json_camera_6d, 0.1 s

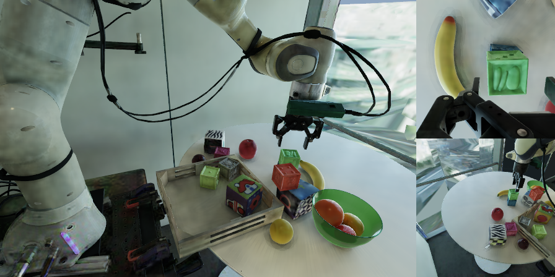R 279 25 678, -2 88 47, -99 -10 14, 77. Camera 480, 2 -88 -48
{"arm": {"position": [0.279, 0.025, 0.678], "rotation": [-0.171, 0.465, -0.869, -0.985, -0.096, 0.142], "gripper": 0.077}}

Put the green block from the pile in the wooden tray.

{"arm": {"position": [0.281, 0.027, 0.680], "rotation": [-0.167, 0.466, -0.869, -0.986, -0.096, 0.138], "gripper": 0.078}}
